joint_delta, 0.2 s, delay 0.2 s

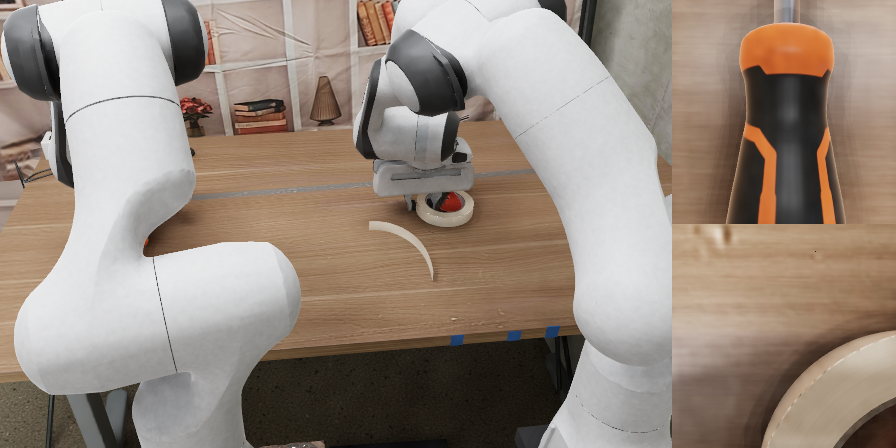R joints 38 50 -30 -105 40 144 28, 616 -160 20, 0 0 -100, 0 -100 0, 26. L joints 12 47 2 -100 -2 147 -120, 638 404 24, 1 0 -100, 0 100 0, 38. Camera -449 139 773, 80 -9 -59, -12 -99 -1

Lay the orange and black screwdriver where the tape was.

R560379408451429416529541 L495374492428512443567495
